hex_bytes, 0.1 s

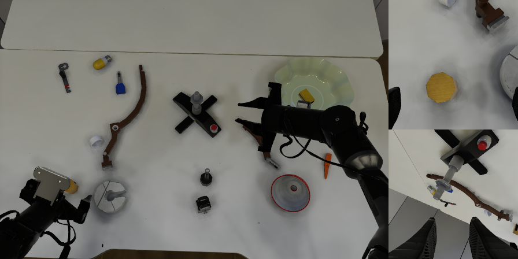R 112 677 315, -65 63 43, -15 45 -88, 27. L -304 795 164, 7 83 56, 92 16 -35, 98. Camera 863, 0 93 38, 100 0 0

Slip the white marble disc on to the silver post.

800800800800800800B7A7FE87D80378182D83101E
